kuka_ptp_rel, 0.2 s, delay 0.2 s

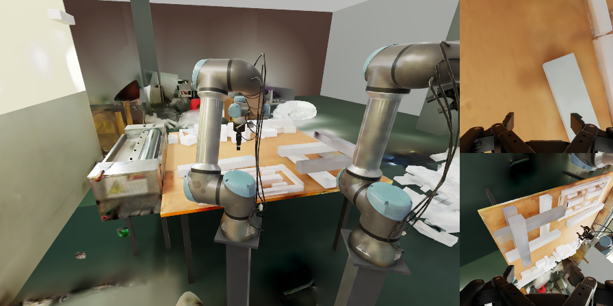R joints 16 -89 79 -44 -50 -98, 393 -494 432, 50 61 -61, -35 79 51, 88. L joints 88 -67 97 -120 -88 -103, 611 355 97, 1 4 -100, -98 -20 -1, 88. Camera -648 123 597, 90 21 -39, 22 -98 -1

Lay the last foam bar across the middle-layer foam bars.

R: GRIP(87.6)
L: PTP_REL {A1 3.08, A2 -2.41, A3 4.83, A4 -2.27, A5 -0.26, A6 -2.54}
